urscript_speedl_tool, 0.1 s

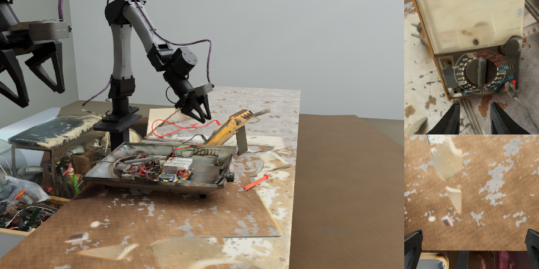R -249 132 615, 48 87 -12, -23 0 -97, 90. L 9 352 1240, 59 72 -36, -61 11 -78, 26. Camera 448, 0 31 95, 100 0 0

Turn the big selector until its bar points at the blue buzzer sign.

speedl(in_tool([0.000, 0.000, 0.000, 0.00, 0.00, 0.00]), a=5) # right
rq_move(0) # right
speedl(in_tool([-0.005, 0.010, 0.022, 0.00, 0.01, 0.02]), a=5) # left
rq_move(184) # left
